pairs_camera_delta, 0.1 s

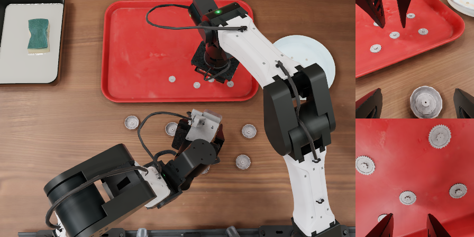R 89 -109 949, 0 31 95, 90 42 -14, 31. L 71 11 910, 37 -63 69, 91 41 -12, 66. Camera 913, 0 -30 -95

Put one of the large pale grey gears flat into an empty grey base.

R: position x=-5 y=-8 z=+1 rotation rx=+1.4 ry=-0.1 rz=-0.4 grip=-1 | L: position x=+0 y=+0 z=+0 grip=-1
